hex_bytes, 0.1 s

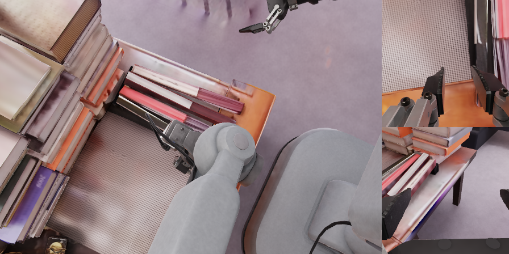R 113 775 476, -91 40 -10, -11 -1 99, 100. L -23 827 132, -24 96 14, 49 0 87, 30. Camera 965, 0 97 23, 100 0 0

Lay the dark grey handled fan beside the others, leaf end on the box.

done
